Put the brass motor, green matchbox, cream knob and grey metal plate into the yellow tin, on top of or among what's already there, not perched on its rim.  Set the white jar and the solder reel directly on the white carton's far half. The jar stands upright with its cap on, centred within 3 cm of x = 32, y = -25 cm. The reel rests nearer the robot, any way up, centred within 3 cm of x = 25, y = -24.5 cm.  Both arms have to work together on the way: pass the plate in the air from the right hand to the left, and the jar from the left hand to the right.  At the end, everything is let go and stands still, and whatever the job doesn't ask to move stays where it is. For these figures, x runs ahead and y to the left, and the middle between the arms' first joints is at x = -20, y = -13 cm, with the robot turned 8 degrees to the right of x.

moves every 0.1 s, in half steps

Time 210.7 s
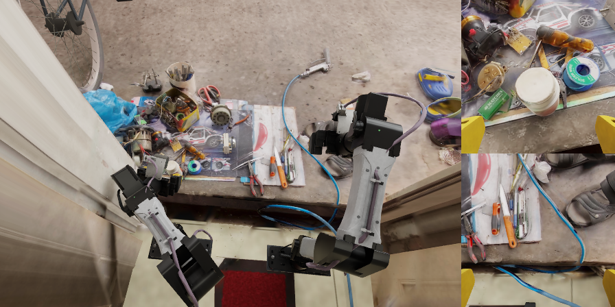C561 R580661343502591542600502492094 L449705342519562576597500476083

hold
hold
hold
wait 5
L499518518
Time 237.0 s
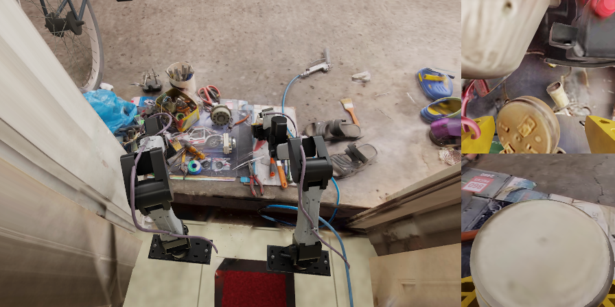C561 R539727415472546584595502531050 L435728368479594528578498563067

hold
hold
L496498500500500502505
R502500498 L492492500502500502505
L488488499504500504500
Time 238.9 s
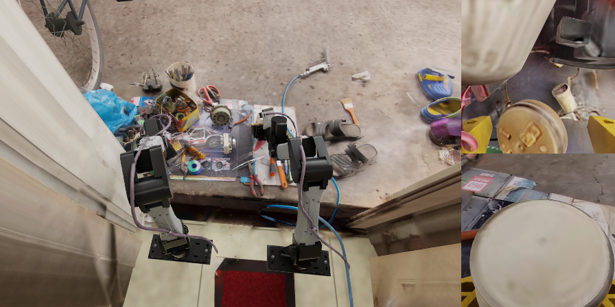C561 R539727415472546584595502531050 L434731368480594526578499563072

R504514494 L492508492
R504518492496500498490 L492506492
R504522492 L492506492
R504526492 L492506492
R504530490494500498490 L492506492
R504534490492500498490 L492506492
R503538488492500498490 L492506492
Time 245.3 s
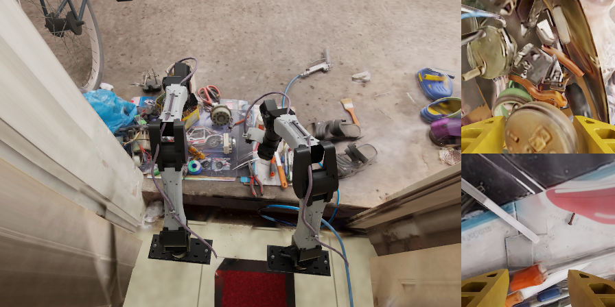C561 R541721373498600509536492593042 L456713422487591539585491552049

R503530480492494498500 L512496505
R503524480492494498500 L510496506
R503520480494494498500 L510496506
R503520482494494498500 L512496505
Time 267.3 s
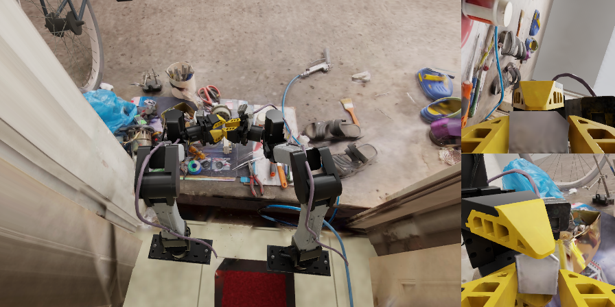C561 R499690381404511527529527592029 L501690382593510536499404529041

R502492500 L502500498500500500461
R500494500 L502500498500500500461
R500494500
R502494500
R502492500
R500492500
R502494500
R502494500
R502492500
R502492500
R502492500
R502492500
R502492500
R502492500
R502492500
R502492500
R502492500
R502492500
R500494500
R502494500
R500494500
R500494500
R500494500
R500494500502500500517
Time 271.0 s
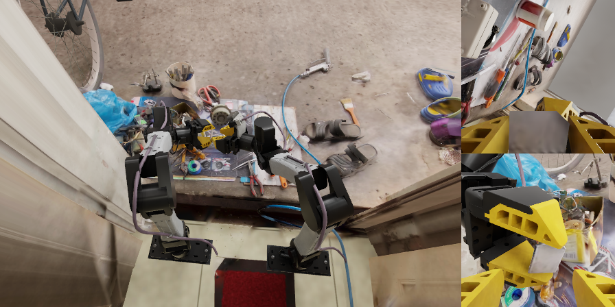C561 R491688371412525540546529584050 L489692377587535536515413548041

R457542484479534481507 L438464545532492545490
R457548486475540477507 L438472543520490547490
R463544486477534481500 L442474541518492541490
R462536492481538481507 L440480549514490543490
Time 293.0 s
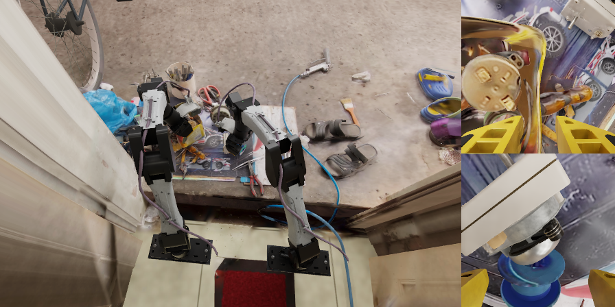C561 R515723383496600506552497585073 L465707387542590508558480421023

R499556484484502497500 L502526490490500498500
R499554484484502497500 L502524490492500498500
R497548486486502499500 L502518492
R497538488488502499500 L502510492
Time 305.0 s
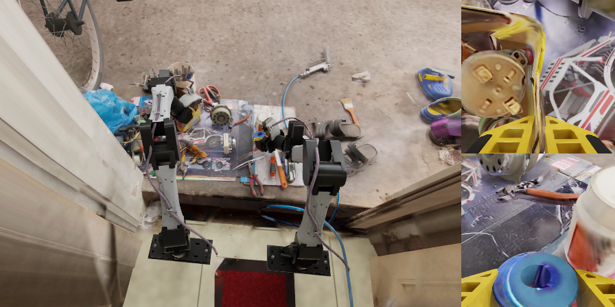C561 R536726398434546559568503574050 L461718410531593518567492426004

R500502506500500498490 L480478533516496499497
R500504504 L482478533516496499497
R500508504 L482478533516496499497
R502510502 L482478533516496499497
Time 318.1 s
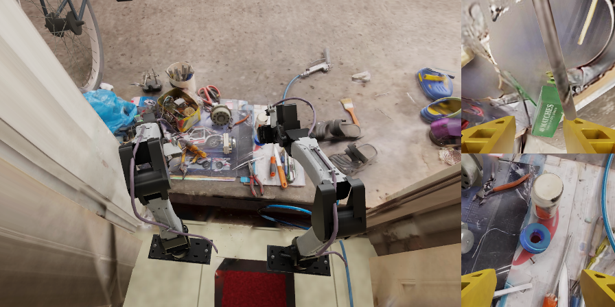C561 R543697382485576563598501522061 L434728357485599494560504420035

L506538490486500495500
L504536490488500495500
L504532492488500497500
L504524494492500496500
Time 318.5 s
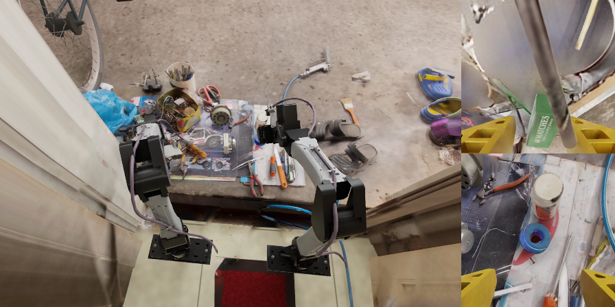C561 R543697382485576563598501522061 L434730356486599491560501420035

L504518496494500498500
L504518496494500498500
L504518496494500498500
L504518496494500498500
L504518496494500498500
L502516496494500498500
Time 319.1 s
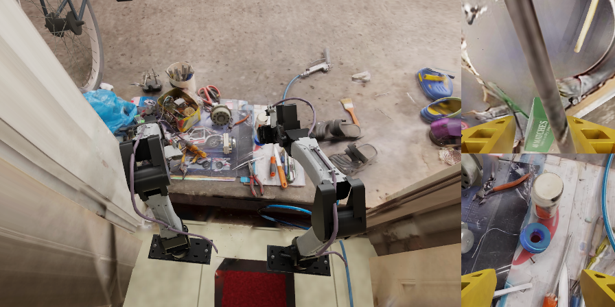C561 R543697382485576563598501522061 L434732355486598489560499420035

L502510498
L502504502
hold
L500500500
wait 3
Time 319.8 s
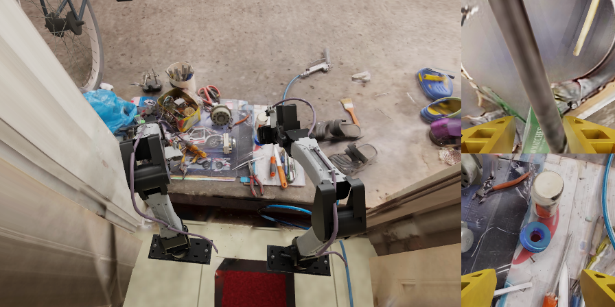C561 R543697382485577563598501522061 L435732355487598488560499420035

L500500500500500500466
L500500500500500500466
L500500500500500500483
L500500500500500500483
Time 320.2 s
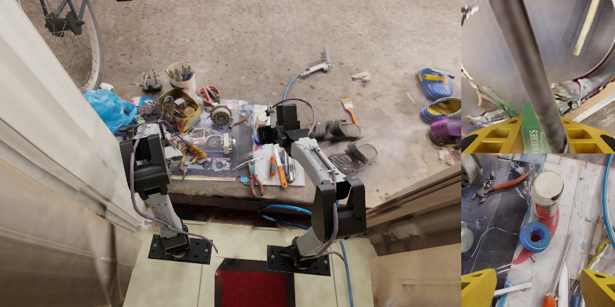C561 R543697382485577563598501522061 L435732355487598488560499420018

L500500500500500500483
L498474508506500502490
L497446514512500503490
L497420524518500499490
L498394538524498495490
L496402544524498495490
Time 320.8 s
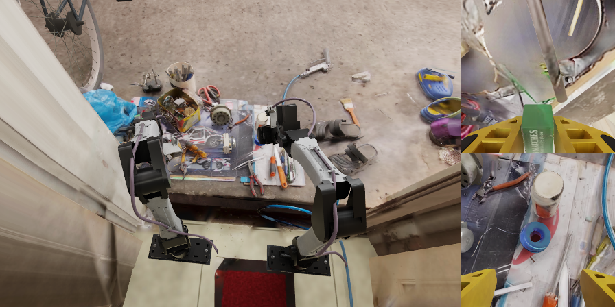C561 R543697382485577563598501522061 L434724357486599491561501421018

R496506508502502500500 L507414556526498489490
R493512516502504500500 L519422565525498481490
R493522520500508500500 L524422575527498477490
R493532524498510500500 L530432583527498475490
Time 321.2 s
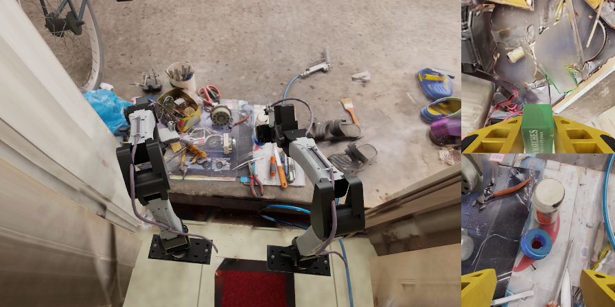C561 R541698385486575565598501521061 L435712366492600502561507421018

R495532526498512502500 L536450584525496473490
R495528526500512502500 L540462584521496471490
R493528530500512502500 L546464586519496469490
R492528534502514500500 L546464590521494469490
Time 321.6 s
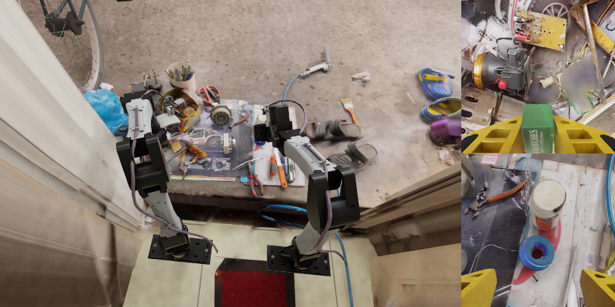C561 R540703388489574566599501515061 L437707378502599511563508423018

R492528538502514500500 L550464592521494469490
R494522538504516502500 L552466590521496469490
R496518538504516502500 L554466590523496471490
R494514540506516502500 L554466588523496471490
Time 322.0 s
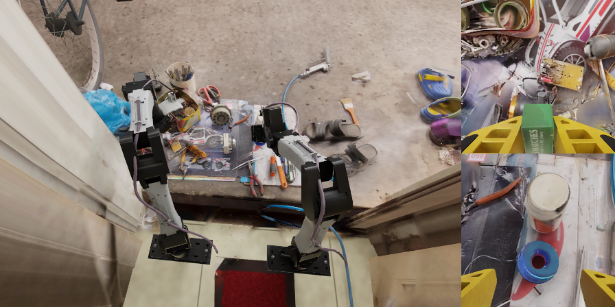C561 R539710392493574567600501509061 L442704392512597521565508425018

R494514536506516502506 L554468590523496471490
R495518532506516502506 L552468594523496471490
R497520530506516502500 L552470592521496471490
R501520524506514502500 L550482588515496477490
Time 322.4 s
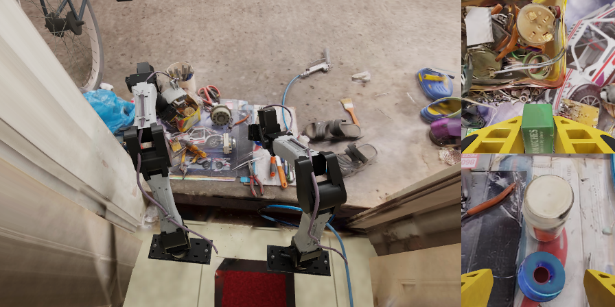C561 R538713396497572569600502502066 L447701406520593531568510427018

R503520518504510502500 L548490578509498484490
R504520510502508500500 L545498562505498486490
R504526504498506500500 L538500550503498488490
R504528500496504498500 L532494535504498490490
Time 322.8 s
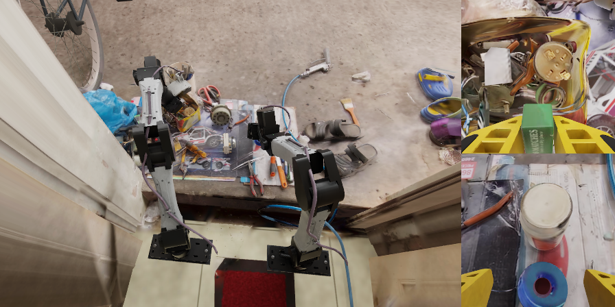C561 R538714398499570571600503499066 L451703415522592533568509428018

R504530498496504498500 L525500521504498490490
R502528498 L521504511504500492490
R502530498 L518510507502500492490
R502530496 L520512501500500492490
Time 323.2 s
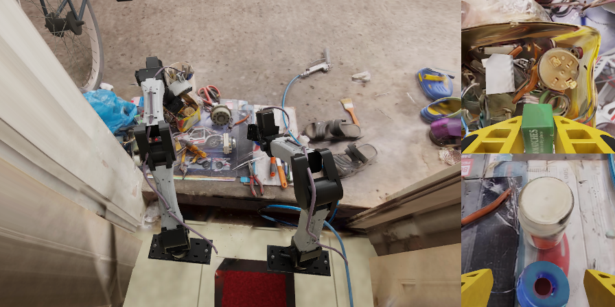C561 R538716398499570572600503498066 L451706417522592533569509428018

R504528496 L520510503502500492490
R504526498 L520506503502500492490
R504526498 L522500501504502492490
R504524498 L520490503504502492490
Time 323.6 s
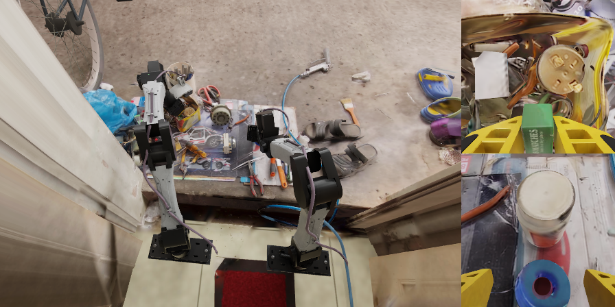C561 R538718397499570572600503498066 L451711417523592532569508428018

R504522498 L522484499504502492490
R504518498 L520476501504502492490
R502518500 L520476501504500492490
R502518498 L518476501506500494490
R502518500 L518476501504500494490
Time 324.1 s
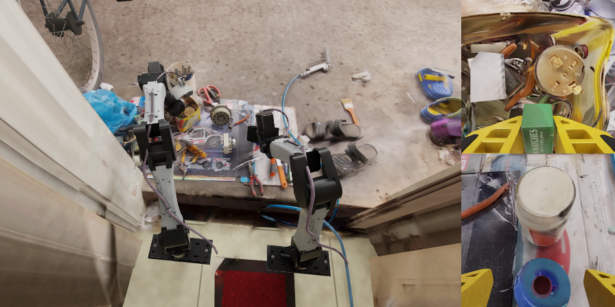C561 R538718397499570571600503498066 L451712417523592532569508428018

R502516500 L518476499504502494490
R502516498 L518470501506500494490
R502516500 L518470501506500494490
R502516500 L518470501506502494490
R504516500 L518470501506502494490
R502516500 L518470501506502494490
R504516500 L518470501506500494490
R504516500 L518470501506502494490
R502516500 L516472501506500494490
R502516500 L516470501506500494490
R504516500 L516472501506500494490
R502516500 L516470501506502494490
R504516500 L514470501506502494490
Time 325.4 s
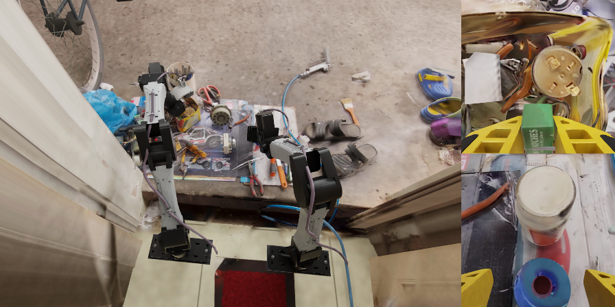C561 R538718397499570571600503498066 L452712417524592532569507428018

R502516500 L514470503506502496490
R502516500 L514470503506500496490
R502516500 L514470503506500496490
R504516500 L514470503506500496490
R504516500 L514470503506500496490
R502512500 L512470503506500496490
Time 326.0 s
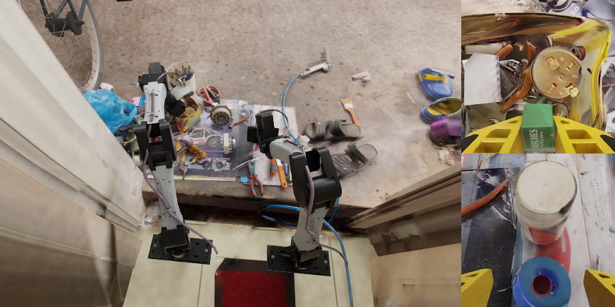C561 R538719397500571571600503498066 L452712417524592532569507428018

R502508500 L512470503506500496490
R502508500 L512470503506500496490
R502512500498502498500 L514476503504500496490
R502518498496502498500 L516480505504500496490
R502518498 L516482505
R502518498 L514486505
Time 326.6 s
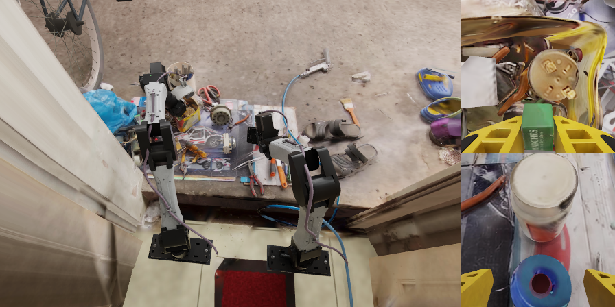C561 R538721397500571570600502497066 L453712417524592531569506428018

R502520498496502498500 L510490504502500496490
R502524496494502498500 L508494504
R502524496494500498500 L508496504
R502522496494500498500 L508500504
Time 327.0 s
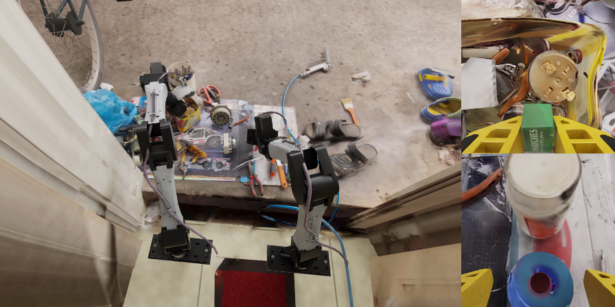C561 R538723397501572569600502497066 L453712417524592531569506428018

R502522496494500498500 L508504502500500496490
R502524496494500498500 L508506502
R502524496494500498500 L508510502498500494490
R502522496494500498500 L508512502498502494490
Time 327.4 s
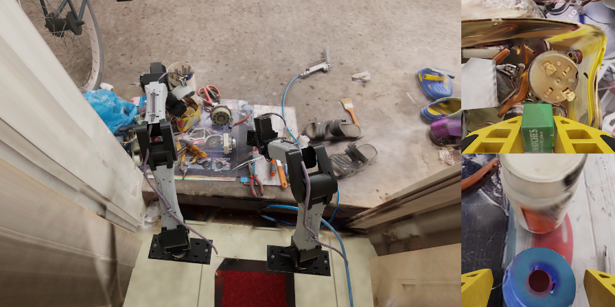C561 R538726396501574567600501497066 L453712417524592531569506428018

R502522496494500498500 L508516502496500494490
R502524496494500498500 L506520502496500496490
R502522496494500498500 L506522502496500496490
R502516496 L506528502494500496490
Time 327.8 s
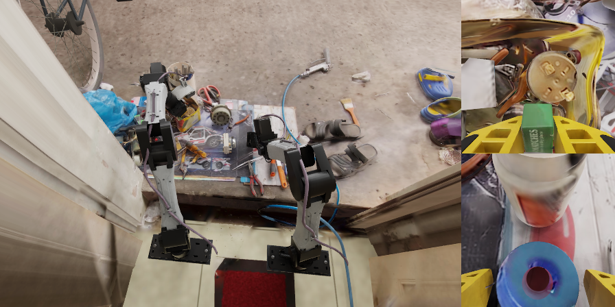C561 R538729395502575566600500497066 L454712417525592531569506428018

R502510498 L506532502494500494490
R500506498 L506534502494500494490
R500506498 L506532502494500494490
R500506498 L506534502494500494490
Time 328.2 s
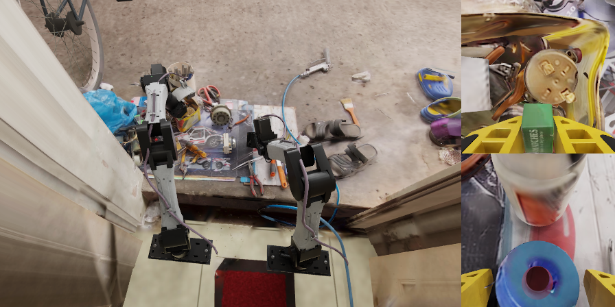C561 R538729395502575566600500497066 L454714417525592530569504428018

R500506498 L506534502494500494490
R502506498 L506536500492500494490
R500506498 L506536500492500496490
R502504500 L506534502494500496490
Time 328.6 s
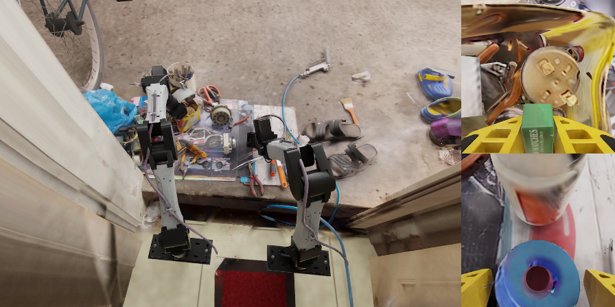C561 R538729395502576565600500497066 L454717417526593528569503428018

L506536500494500496490
L506542498492500494490
L506546498490500494490
L506550496490500494490
R500500500 L500500500500500500490
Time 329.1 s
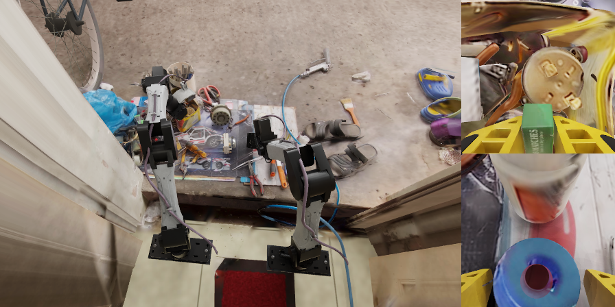C561 R539730395502576565600500497066 L454718417526593528569503428018

R500500500 L500500500
hold
hold
R500498502500500500460 L500502500500500500514
R500498500500500500460 L500502500500500500508
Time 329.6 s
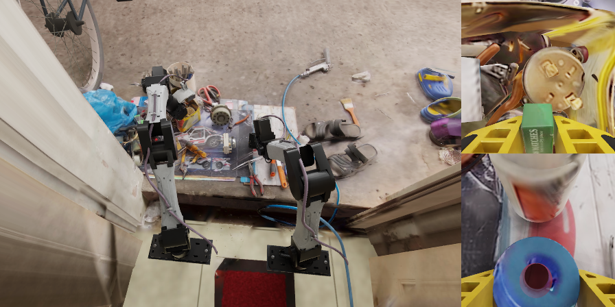C561 R539730395502576565600500497050 L453718418525592529569504428023

R500498500500500500460 L500502498500500500506
R500498502500500500460 L506504492
R500498502500500500460 L506504494
L506504494
L506504494
R506498502 L506504494
R512498499 L506504494
R516498499 L506504494
R518498499 L506504494
R520498497 L506504494
R520500497 L506504494
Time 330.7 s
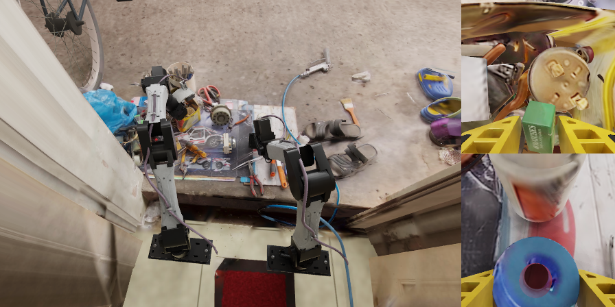C561 R539730395502576565600500497050 L453718418525592529569504428026

R520500497 L506504494
R518500497 L506504494
R518500495 L506504494
R518498497 L506504494
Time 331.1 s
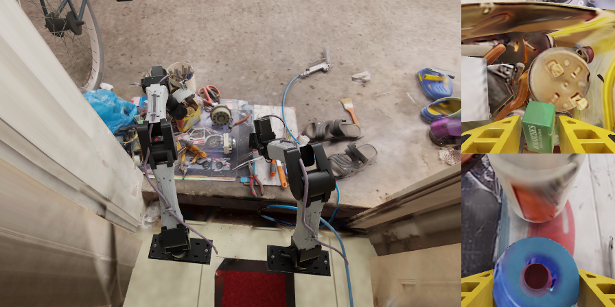C561 R539730395502576565600500497050 L453718418525592529569504428026

R518500495 L506504494
R518500495 L506504494
R518500495 L506504494
R518498495 L506504494
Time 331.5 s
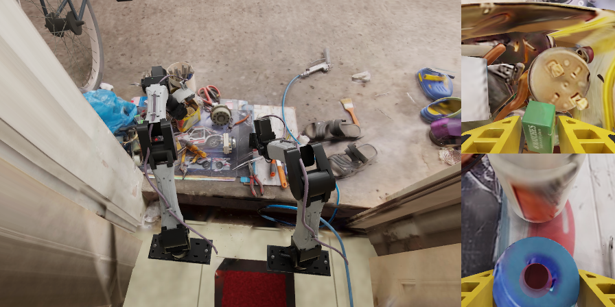C561 R539730395502576565600500497050 L453718418525592530569504428026

R518500495 L504504494
R518500495 L504504494
R518500495 L504502496
R518500495 L506504496
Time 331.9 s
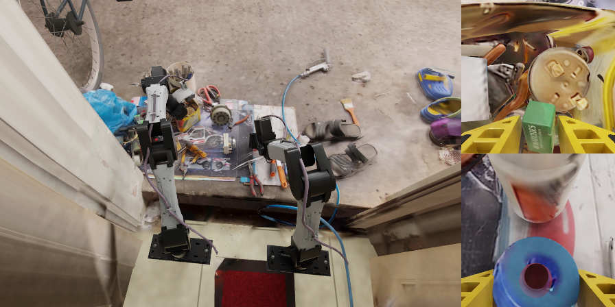C561 R539730395501576565600500498050 L453718418525592530569504428026

R524496493 L500478502502500500500
R528494491 L496454506508500500500
R522494493 L496424506512500501500
R510494496 L498400504518500501500
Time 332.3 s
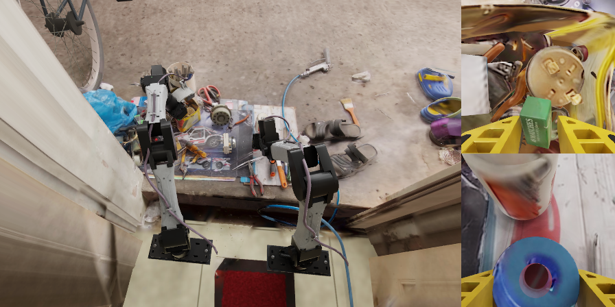C561 R542730394501576565600500497050 L453715417525593528570503428026

R504492498 L496396506520500503500
R504494498 L492396502522484501500
R502492498 L490408492520466499500
R502492498 L485428479514454495500
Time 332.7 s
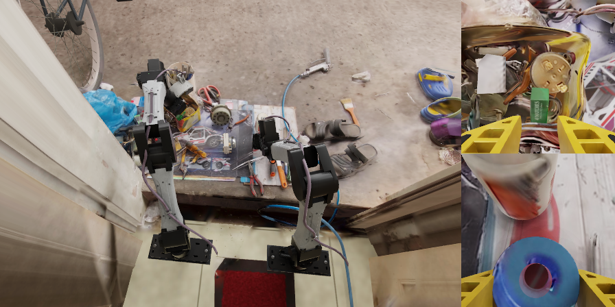C561 R542730394502576565600500497050 L453704415523590537575508434026

R502494498 L479444469508446496500
R502494498 L472462465506442496500
R502492498 L466472464506440496500
R502492498 L464478464504438496500
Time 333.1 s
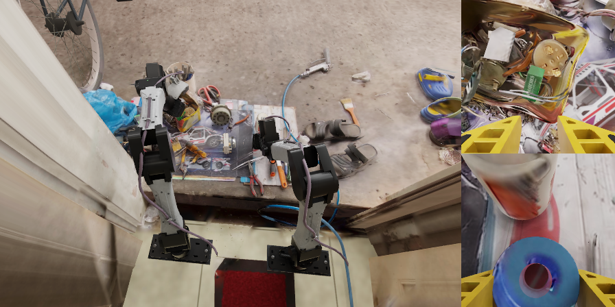C561 R542730394502576565600500497050 L452700408515589543589506455026

R502492498 L462478464504438496500
R502492498 L460482466506438496500
R502492498 L458486464506438498500
R502492498 L458488464506438498500
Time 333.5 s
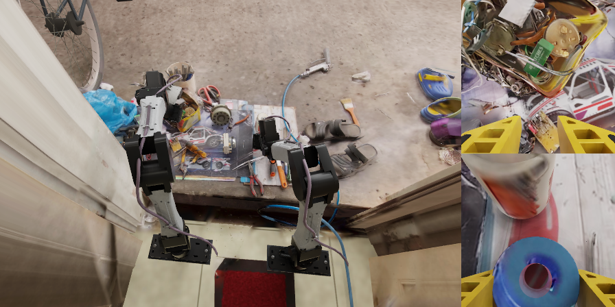C561 R542730394502577564600500497050 L449701400506589545598503481026

R500494498 L456490464506436498500
R500494500 L456492466506436498500
R498494502 L454496466506436498500
R498494502 L454498466506436500500
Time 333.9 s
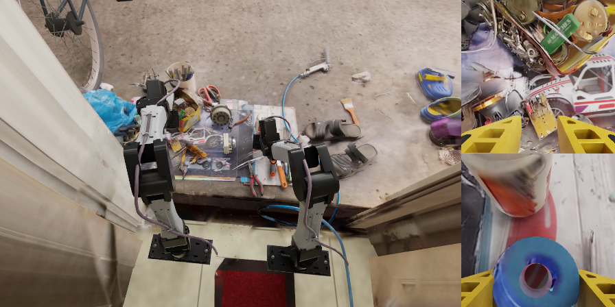C561 R543730394502577564600500497050 L446703393496589545600500508026

R498494502 L454500464506436500500
R498494502 L452502466508434500500
R498494502 L454502468508434502500
R498494502 L454504468508434502500
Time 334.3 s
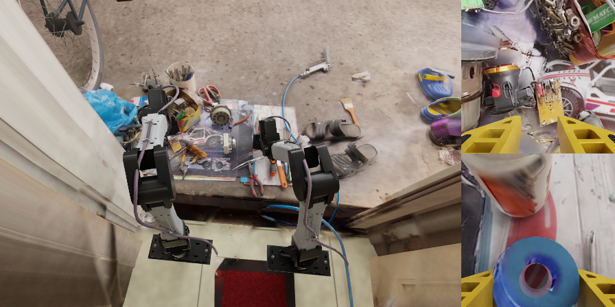C561 R543730394502577564600500497050 L443707386486590541593498536026

R498494502 L457504470510436502500
R498494502 L459506472510436502500
R498494502 L461508474510436502500
R498494502 L463512478510436504500
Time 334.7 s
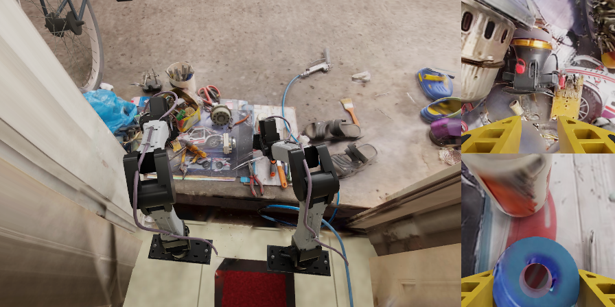C561 R543730394502577564600500497050 L439712380476590536579496561026

R498494502 L465516482510434504500
R498494502 L467520486510434504500
R498494502 L472524491510438506500
R498494502 L476520497508452506500
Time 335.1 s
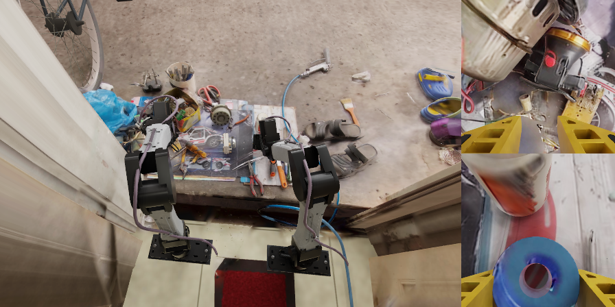C561 R543730393502577564600500497050 L438716376468590530559494581026

R498494502 L478526499504468506500
R498494504 L480526501502480508500
R498494504 L482526501500488508500
R498494504 L482526501498490508500
